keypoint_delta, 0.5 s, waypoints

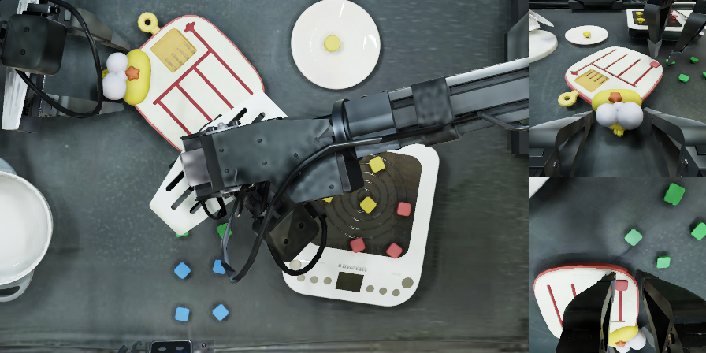R 36 851 18, -3 100 0, -71 -2 -71, 18. L -59 865 104, 87 47 -14, -14 -4 -99, 55. Camera 884, 11 99 0, 99 -11 0

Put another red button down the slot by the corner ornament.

R503475505510500509491499492 L500500500506502540494498460
